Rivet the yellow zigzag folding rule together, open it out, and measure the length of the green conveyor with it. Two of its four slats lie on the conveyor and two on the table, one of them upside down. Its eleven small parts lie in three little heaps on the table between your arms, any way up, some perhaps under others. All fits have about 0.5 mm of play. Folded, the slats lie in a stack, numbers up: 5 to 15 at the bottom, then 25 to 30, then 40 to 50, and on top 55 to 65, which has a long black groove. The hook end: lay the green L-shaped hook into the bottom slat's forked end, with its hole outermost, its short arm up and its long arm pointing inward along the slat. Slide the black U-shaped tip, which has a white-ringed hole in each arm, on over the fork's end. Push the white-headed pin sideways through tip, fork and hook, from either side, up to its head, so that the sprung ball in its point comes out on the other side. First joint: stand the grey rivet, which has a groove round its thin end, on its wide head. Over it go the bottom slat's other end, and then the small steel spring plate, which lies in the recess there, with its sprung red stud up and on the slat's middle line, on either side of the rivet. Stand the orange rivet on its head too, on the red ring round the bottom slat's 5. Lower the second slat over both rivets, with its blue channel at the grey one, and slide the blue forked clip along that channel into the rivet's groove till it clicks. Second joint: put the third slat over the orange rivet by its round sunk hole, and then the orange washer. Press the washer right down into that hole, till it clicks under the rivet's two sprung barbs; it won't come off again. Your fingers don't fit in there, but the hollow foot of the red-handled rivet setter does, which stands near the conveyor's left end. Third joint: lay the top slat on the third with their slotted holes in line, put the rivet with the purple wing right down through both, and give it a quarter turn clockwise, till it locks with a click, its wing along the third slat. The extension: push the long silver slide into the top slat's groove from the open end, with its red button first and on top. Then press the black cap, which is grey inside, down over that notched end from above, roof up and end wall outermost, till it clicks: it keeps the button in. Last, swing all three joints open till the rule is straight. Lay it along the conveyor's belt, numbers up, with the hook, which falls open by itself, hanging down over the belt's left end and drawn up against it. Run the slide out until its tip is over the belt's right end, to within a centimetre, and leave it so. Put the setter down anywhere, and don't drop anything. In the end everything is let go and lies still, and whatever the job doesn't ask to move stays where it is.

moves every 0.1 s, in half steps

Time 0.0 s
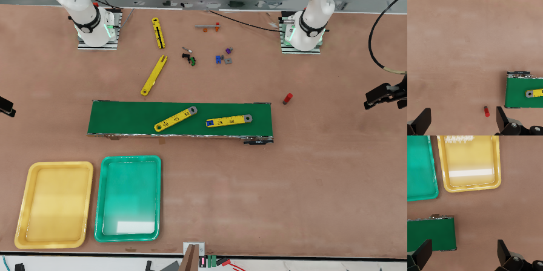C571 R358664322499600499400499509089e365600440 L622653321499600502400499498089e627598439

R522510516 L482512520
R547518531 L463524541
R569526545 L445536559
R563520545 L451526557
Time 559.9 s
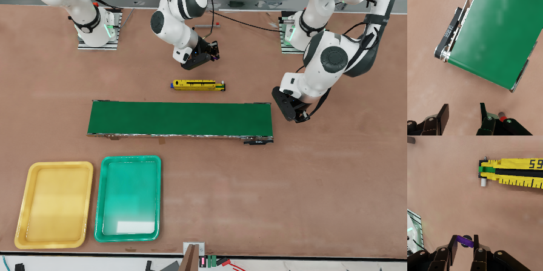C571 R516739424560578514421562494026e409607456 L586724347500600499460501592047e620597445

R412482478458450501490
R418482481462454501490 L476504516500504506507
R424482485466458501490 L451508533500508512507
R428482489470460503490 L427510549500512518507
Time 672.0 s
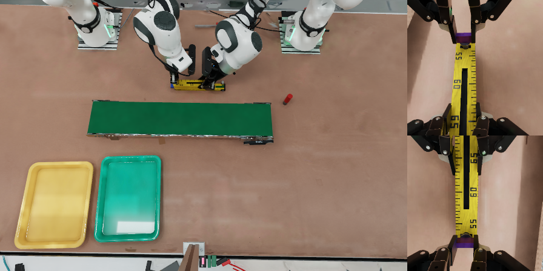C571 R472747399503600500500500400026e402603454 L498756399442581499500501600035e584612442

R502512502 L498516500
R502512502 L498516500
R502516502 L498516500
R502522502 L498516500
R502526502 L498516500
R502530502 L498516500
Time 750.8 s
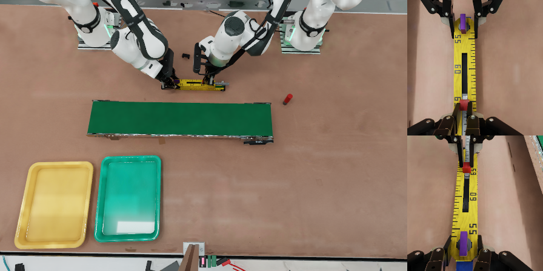C571 R474757399558581498497499400035e400607441 L504750399474597500503501600014e589607446

R498514502 L468498503
R498514502 L472498503
R498514502 L476498502
R498514502 L478498502
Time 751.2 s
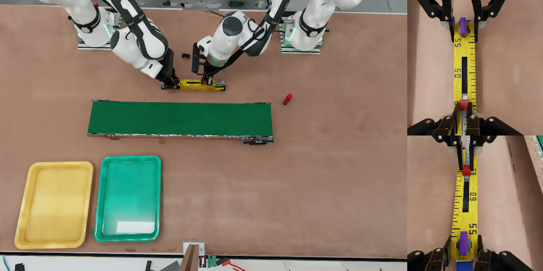C571 R474757399558581498497499400035e400607441 L503750399474597500503501600014e588607446

R498514502 L480498502
R498514502 L482498502
R498514502 L488498502
R498514502 L492498502
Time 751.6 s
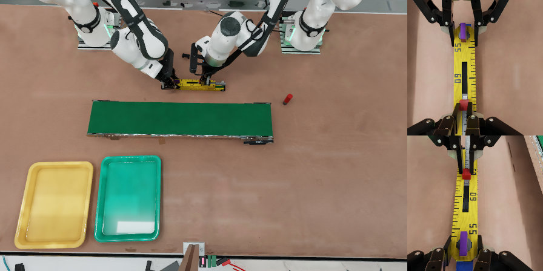C571 R474757399558581498497499400035e400607441 L501750399474597500503501600014e587608446

R498514502 L496498502
R498514502
R498514502
R498514502
R498508502
R498502502
R498498502 L500500502
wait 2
R498498502500500500515 L500500502500500500514
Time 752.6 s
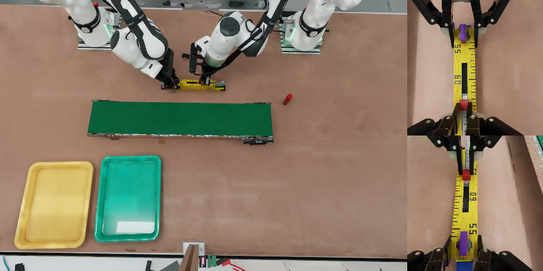C571 R474757399558581498497499400035e400607441 L500750399474597500503501600014e587608446

R498498502500500500515 L500500502500500500511
R498498502500500500515 L500500502500500500511
R498498502500500500509
R500494500 L504500496
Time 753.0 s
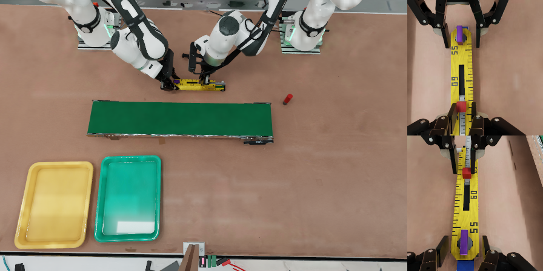C571 R473758399558581498497500400050e401607441 L500750400474597500504501600024e587608446

R500492500 L506500492
R502492500 L506500492
R502492500 L504500494
R502492500 L504500496
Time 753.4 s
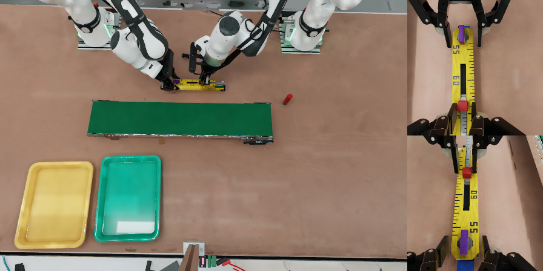C571 R473758400558581498497500400050e401607441 L500750400474597500503501600024e587608446

R502492500
R502492500
R502492500
R502492500
R500492500
R500494500
R500496502
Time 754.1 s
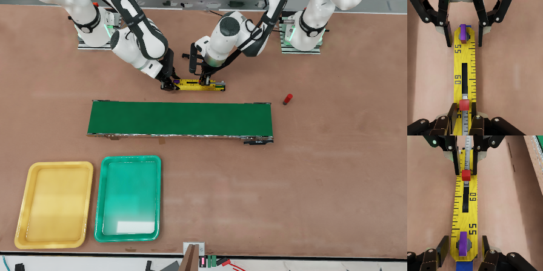C571 R474757399559581498497499400050e400607441 L500750399474597500503501600024e587608446

hold
R496500504
R496502504
R496502504
R496502504
R498502504
hold
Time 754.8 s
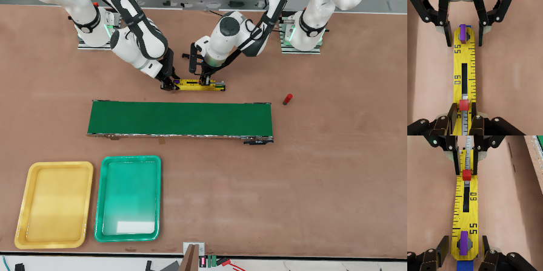C571 R474757399558581498497499400050e400607442 L500750399474597500503501600024e587608446

hold
hold
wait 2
R488484498 L506480500
R478468498 L512460500
